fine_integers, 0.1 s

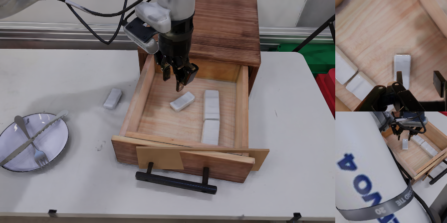R 579 -11 121, 3 1 -100, 38 92 3, 48. Camera 111 -216 607, 58 27 -77, 43 -90 0
57882,-1148,12107,6082,30513,322,4811

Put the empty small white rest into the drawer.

57175,3168,15646,4596,30786,213,4850
